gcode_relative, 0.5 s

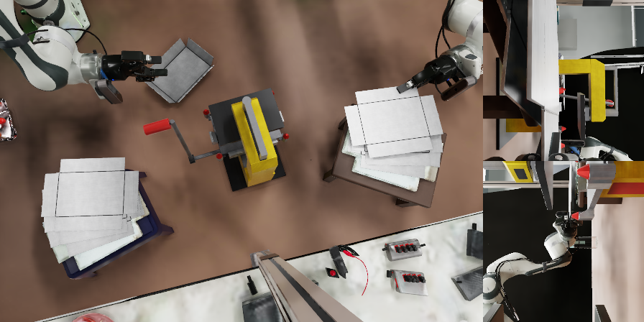R 357 -165 212, 20 98 0, 0 0 -100, 70. L 581 520 183, 24 -97 0, -1 0 100, 3. Camera 872 -43 1078, -20 5 -98, 23 97 0

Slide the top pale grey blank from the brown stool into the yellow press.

T1 G91 G1 X0.0 Y0.0 Z0.0 A0.0 B0.0 C0.0 S70.1
T2 G91 G1 X-114.6 Y-68.3 Z12.6 A-0.1 B-0.2 C-3.8 S0.0
